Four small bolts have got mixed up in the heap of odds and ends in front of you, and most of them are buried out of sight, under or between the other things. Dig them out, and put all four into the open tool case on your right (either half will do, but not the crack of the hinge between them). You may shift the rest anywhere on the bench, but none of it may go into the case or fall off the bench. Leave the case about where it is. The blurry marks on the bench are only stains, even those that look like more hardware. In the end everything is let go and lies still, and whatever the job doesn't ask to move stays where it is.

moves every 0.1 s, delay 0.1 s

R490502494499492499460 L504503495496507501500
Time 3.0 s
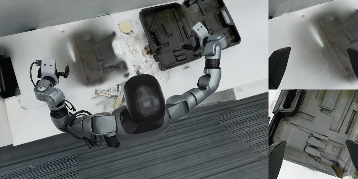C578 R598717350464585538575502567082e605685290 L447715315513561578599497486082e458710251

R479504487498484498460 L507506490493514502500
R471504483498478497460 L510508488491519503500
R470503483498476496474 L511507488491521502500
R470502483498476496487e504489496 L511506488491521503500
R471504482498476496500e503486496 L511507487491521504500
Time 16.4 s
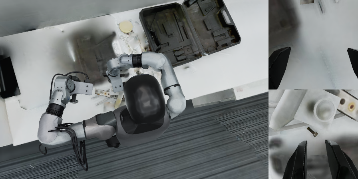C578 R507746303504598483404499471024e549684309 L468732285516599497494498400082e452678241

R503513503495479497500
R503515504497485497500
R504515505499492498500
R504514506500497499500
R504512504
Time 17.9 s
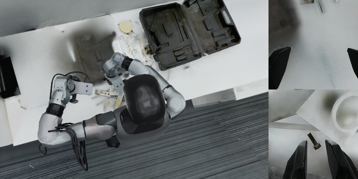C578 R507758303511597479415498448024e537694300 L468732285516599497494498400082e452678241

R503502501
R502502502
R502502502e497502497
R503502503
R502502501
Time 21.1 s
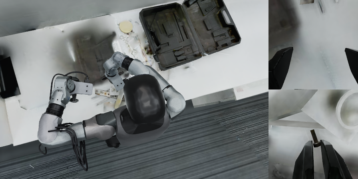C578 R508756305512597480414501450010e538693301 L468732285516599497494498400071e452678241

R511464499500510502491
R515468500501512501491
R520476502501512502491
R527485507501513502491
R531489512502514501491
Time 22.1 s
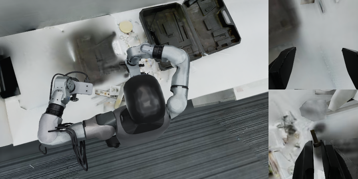C578 R530739315503599484401501483010e569676312 L468732285516599497494498400066e452678241

R521496509501509501491 L501504500504500497500
R526495513502511500491 L502508501507499494500
R535494518502514500491 L503511501509500492500e502505487
R523497510501508499491 L501509500505500496500e501500493
R523498510501508500491 L503507501506500495500
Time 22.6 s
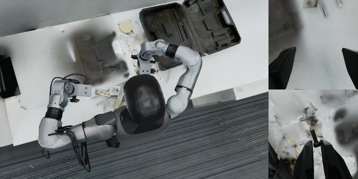C578 R542736322500599487400500501010e581673309 L469735285523597504496505400066e452680237

R528497513502510500491 L506507504509499493500
R536495518503514499491 L508512501509499491500
R523498511501509499491 L505510499505500494500
R524499512501509499491 L509511499504500494500
R529500514502511499491 L514512500505499493500
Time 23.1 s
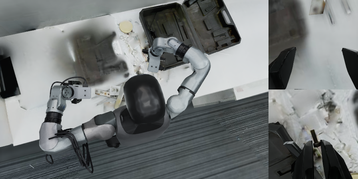C578 R553734327498600491401500516010e588671306 L471738286533593516499517401066e453682234

R537499519503514500491 L519514500507499491500
R525500513502510500491 L514510499504499493500
R525501513501510499491 L520506500501501496500
R530501515502511499491 L527504501
R538501519502515499491 L534505501499501498500
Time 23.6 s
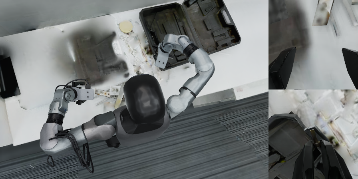C578 R565734334498600494405500532010e592671303 L477741288539589523503524403066e453683235

R527500513502510499491 L525504498498500497500
R526502513502511499491 L524502497495501499500
R530505515502512499491 L528501498493502501500
R539507519502515498491 L534500498492503502500
R532518516502514498491 L535502495489501502500
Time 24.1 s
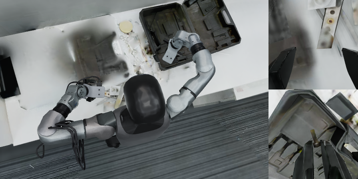C578 R577735340498600497412499547010e593673303 L487741290539590521498524403066e452677244

R524526512502513498491 L534501497489499501500
R518528508502510498491 L531497502491499501500
R515521507502508498491 L523493508496500501500
R512515505502505498491 L520491511499502503500
R509513502501503498491 L515489511502502500500
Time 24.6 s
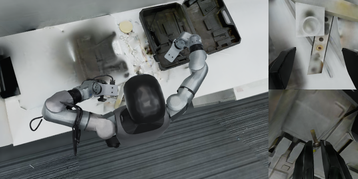C578 R586745345499600500421499561010e590681305 L501743286536593500495502400066e456671263

R507508500 L508487516507502501500
R506503500 L502488518509502501500e499506498
R506500500 L500497504503501501500e498507498
R506500500 L499498504
R506500500 L499497505503501501500
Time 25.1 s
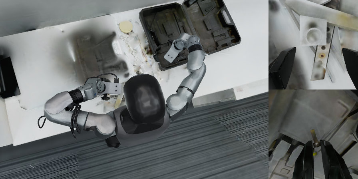C578 R586748345499600500421499562010e589683306 L505741289536593502494504400066e455679263

R506500500
R505501499
R505501499
R505501500
R505501499
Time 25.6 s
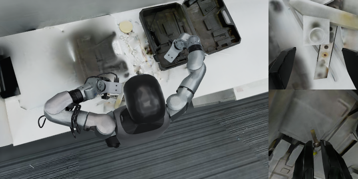C578 R586748345499600501421499562010e589683306 L504740290536593503493506400066e455679263

R506500499
R506500499
R506500500
R506500500
R505501499
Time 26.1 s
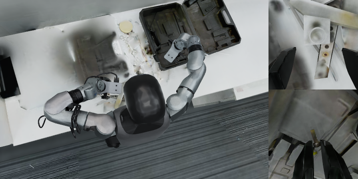C578 R586748345499600501422499562010e589683306 L504740290535593503493506400066e455678263

R505501499
R505500499
R506500499
R506500499
R506500500
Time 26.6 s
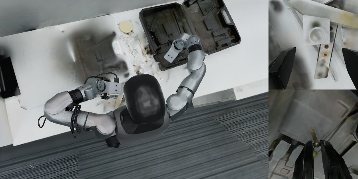C578 R586748345499600500421499562009e589683306 L504740290535593503493506400066e455678263

R506500500
R506500500
R505501499
R505501499
R505500499
R505501499
R505505499 L485500498499502500500
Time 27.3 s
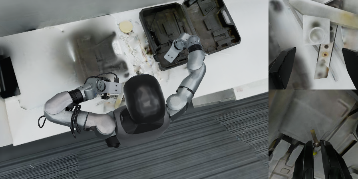C578 R586748345499600500421499562009e589683306 L504740290535593503493506400066e455678262

R506508499 L470501497498503501500
R507508499 L470501498499503501500
R507508499 L471502497499505501500
R506509499500501497491 L467502496498505501500
R506509498500501497491 L467502497498504502500
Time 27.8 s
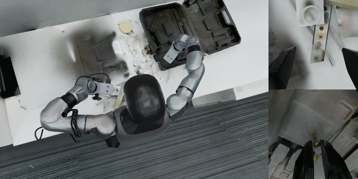C578 R586751345499600500421499562009e588684306 L493741288535594499489503401066e453676255

R506505499500501497491 L466501497498504502500
R506503499 L467501496498504501500
R506501499 L467502497498503501500
R506501499 L478501498
R506501499 L482501499499502501500
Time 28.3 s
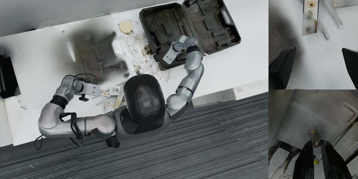C578 R586753344500600500421500562009e588685306 L479741286533594495483500401066e452675250

R506500500 L483501499
R506500500 L483501499
R506501499 L486500499500501500500
R506501499 L488500499
R506501499 L490500499499500501500
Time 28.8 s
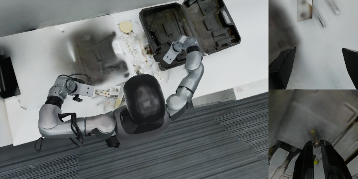C578 R586753345500600500421500562009e588685306 L473741285532595493481499402066e452675249

R506500499 L490500500
R506500499 L490500500
R506500499 L490500500500500500500
R506500500 L494500500
R507500500 L497500501
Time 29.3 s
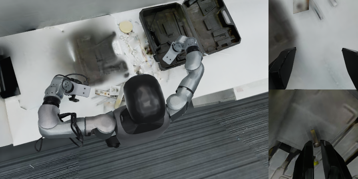C578 R586753344499600500421500561009e588685306 L469741285531595492480498402066e452675249

R507500500
R506500499
R506501499
R505501499
R506500500
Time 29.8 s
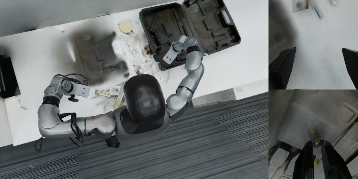C578 R586753345500600500421500562009e588685306 L469742285531595492479499402066e452675249

R506500500
R506500500
R506501499
R505501499
R505501499
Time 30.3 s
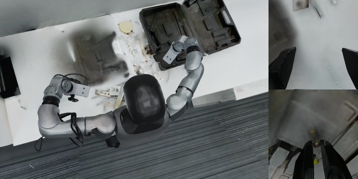C578 R586753345500600501422500562009e588685306 L468742285531595492480498402066e452675249

R505500499
R505500499499500498514
R505500499499500498514
R506500499500501498511
R506500499
R505500499
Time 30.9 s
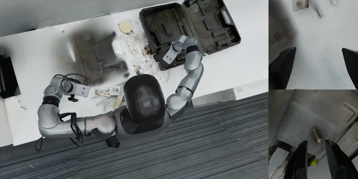C578 R586753345500600500421500562022e588685306 L468742285531595492480498402066e452675249

R506500500
R506500500
R506483500
R505466500
R493454494499497499500
R481453488497494500500
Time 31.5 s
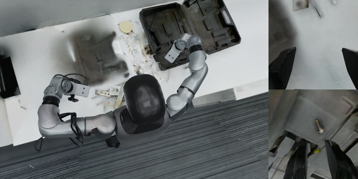C578 R588747345501600501422501562023e590681305 L468742285531595492480498402066e452675249

R472471480496493500500
R466490476496493500500
R465500475497493499500
R464501476498494499500
R465501477498494499500
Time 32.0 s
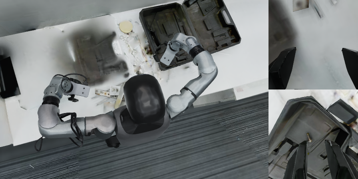C578 R577735337502600497415503553023e595671301 L468742285531595492480498402066e452675249

R466501477498494499500
R466501478498494499500
R465501477499494499500
R465500478499494499500
R465500477499494499500
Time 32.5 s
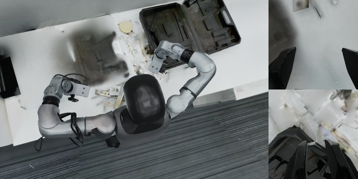C578 R560736326505600495410507543023e592671303 L468742285531595492480498402066e452675249

R466500478498494499500e484506512
R467501478498495499500e481507512
R466500478499495499500
R467500478499494499500
R467500479499495499500
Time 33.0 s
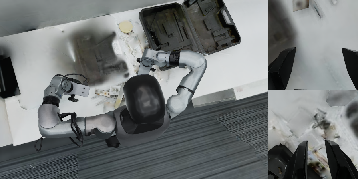C578 R544737315507599492406509532023e583673308 L468742285531595492480498402066e452675249

R467501479499495499500
R467500479499495499500
R468500480499495498500
R468500480499495498500
R467500481499495499500
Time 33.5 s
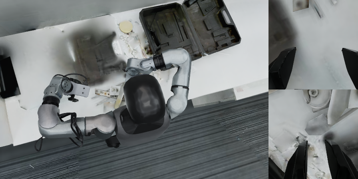C578 R530738305510599491403512521023e569675312 L468742285531595492480498402066e452675249

R470500483499496499500e463496497
R479499490e473493496
R484500492500499499500
R486502491499499499500
R485501492500498499500
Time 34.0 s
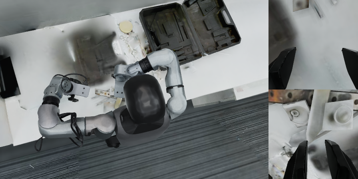C578 R518738297512599490402514514023e554675311 L468742285531595492480498402066e452675249

R487500495500499500500
R489499496501499500500
R491499496500499500500e488494495
R491498497e489493495
R493500497500499499500
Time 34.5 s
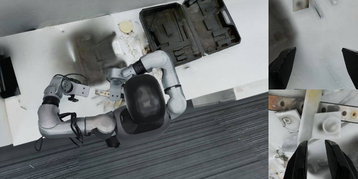C578 R513738294513599490402514511023e548675309 L468742285531595492480498402066e452675249

R494501496
R494501497
R497500499
hold
R499499502
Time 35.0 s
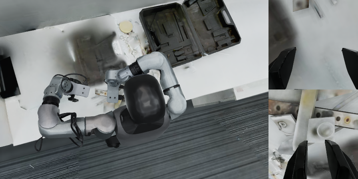C578 R511739292514598490402515510023e545675308 L468742285531595492480498402066e452675249

R499499502
hold
hold
hold
R499509499500498500540
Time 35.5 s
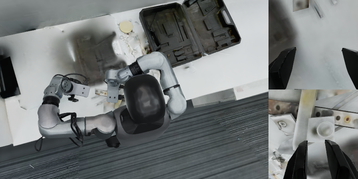C578 R510739292514599490402515510023e545675308 L468742285531595492480498402066e452675249

R499518498500497500540
R500522498500497500527
R500519501501499500507
R500516501
R500514501
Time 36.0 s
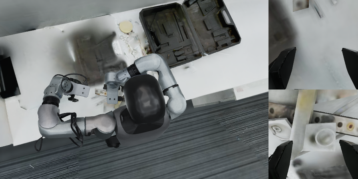C578 R510745291515598489401515508064e544679307 L468742285531595492480498402066e452675249

R500512501
R500508501
R501508501
R501509501
R501510500
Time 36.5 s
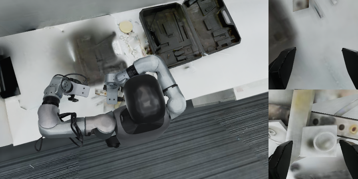C578 R510749291514598490402515508064e543681307 L468742285531595492480498402066e452675249

R500508500
R500505500
R501503500
R501502500
R501502500
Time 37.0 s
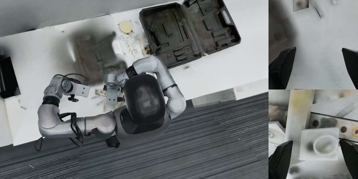C578 R510751291515598490402516508064e543682307 L468742285531595492480498402066e452675249

R501502501
R501502501
R501502500
R501502500
R501502501
R501502501
R501502501
R501502500
R501502501
R501502501500499500460
R501502501500499500460
R498503501501500502460
R499503501501500502460
R499503501501500502460
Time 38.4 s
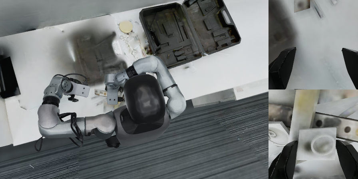C578 R511750291516598489402517507051e543682307 L468742285531595492480498402066e452675249

R498503501
R498503501
R498503501
R499503501
R499503501
R499503500
R499503501
R498503501
R498503501
R499503501
R499503501
R499503501
R499503501
R498495505
R498487509
R498487522501502503490
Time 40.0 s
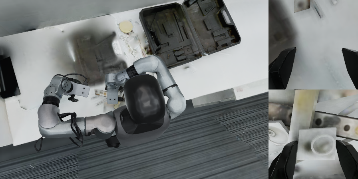C578 R510750292515598490401515507051e543682307 L468742285531595492480498402066e452675249

R497492531500503504490
R497497529500502504490
R497500531500502505490
R497502535500502505490
R497504540501503506490
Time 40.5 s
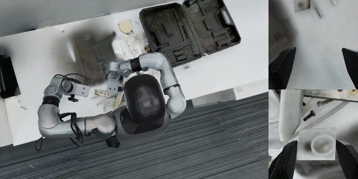C578 R509747305508599490401509512051e548680309 L468742285531595492480498402066e452675249

R497509534501503505490
R498513528501503505490
R498514522502502504490
R499512518502501502490
R500510513
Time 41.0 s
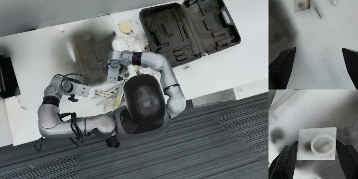C578 R508751316501599490401503517051e549685309 L468742285531595492480498402066e452675249

R501510509
R502509507
R502509505
R502509504
R502510504
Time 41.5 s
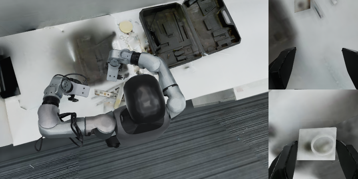C578 R507755320500600490401501517051e547688308 L468742285531595492480498402066e452675249

R502510504
R502507504
R503504504
R503502502
R502502501
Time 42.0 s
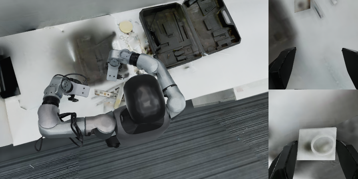C578 R507757321500600491401501517051e545690307 L468742285531595492480498402066e452675249

R502502501
R502502502
R503502501
R503502500
R503502500
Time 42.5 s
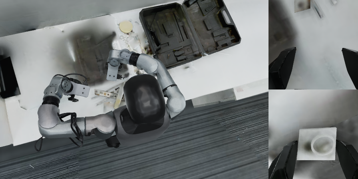C578 R507757321500600491401501517051e545690307 L468742285531595492480498402066e452675249

R502502501
R503502502
R503502502
R503502502
R503502502
R503502502501500500514
R502502501501500500514
